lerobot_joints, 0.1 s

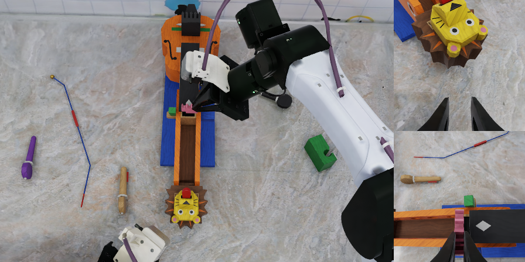R joints 24 123 117 -62 -39 -57, 403 -8 177, 1 68 -73, 100 -2 -1, 8. L joints -71 57 21 -4 -25 -19, 164 64 91, 64 -50 -58, -62 -79 -1, 19. Camera 1 8 841, 47 -2 -88, 1 -100 2
{"right_j1.pos": 24.4, "right_j2.pos": 123.4, "right_j3.pos": 117.2, "right_j4.pos": -62.5, "right_j5.pos": -39.4, "right_j6.pos": -56.6, "right_grip.pos": 8, "left_j1.pos": -70.6, "left_j2.pos": 57.0, "left_j3.pos": 20.5, "left_j4.pos": -3.6, "left_j5.pos": -25.4, "left_j6.pos": -19.3, "left_grip.pos": 20}

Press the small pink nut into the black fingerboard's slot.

{"right_j1.pos": 24.4, "right_j2.pos": 124.8, "right_j3.pos": 115.7, "right_j4.pos": -58.0, "right_j5.pos": -40.4, "right_j6.pos": -56.6, "right_grip.pos": 0, "left_j1.pos": -70.6, "left_j2.pos": 57.0, "left_j3.pos": 20.5, "left_j4.pos": -3.6, "left_j5.pos": -25.4, "left_j6.pos": -19.3, "left_grip.pos": 21}
